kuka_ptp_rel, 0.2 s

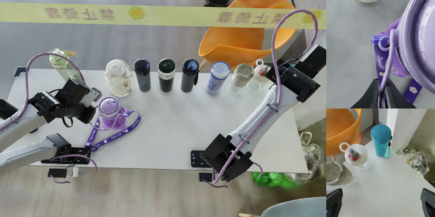R joints -44 64 76 -58 0 0, 216 -518 328, 51 -48 -72, -69 -73 0, 88. L joints -36 51 38 -55 -3 -5, 163 202 140, 33 -19 -92, -50 -86 -1, 7. Camera -177 -99 926, 42 1 -91, 3 -100 0

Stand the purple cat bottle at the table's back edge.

R: GRIP(89.6)
L: PTP_REL {A1 0.46, A2 0.07, A3 2.64, A4 -2.08, A5 0.23, A6 0.00}
L: GRIP(0.0)
